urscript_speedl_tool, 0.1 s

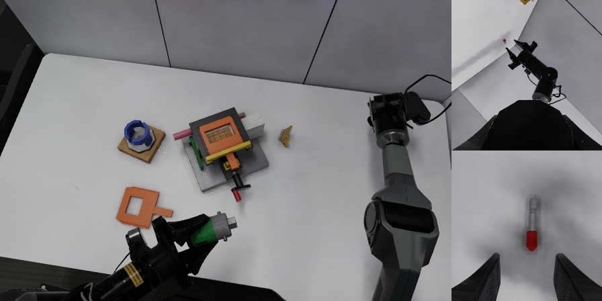R 419 815 387, 40 90 17, 36 1 -93, 41. L -37 630 103, 77 25 58, -26 -71 65, 44. Camera 870, 0 92 38, 100 0 0

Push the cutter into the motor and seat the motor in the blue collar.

speedl(in_tool([0.005, 0.002, 0.001, 0.00, 0.00, 0.00]), a=5) # right
rq_move(154) # right
speedl(in_tool([0.000, 0.000, 0.000, 0.00, 0.00, 0.00]), a=5) # left
rq_move(255) # left
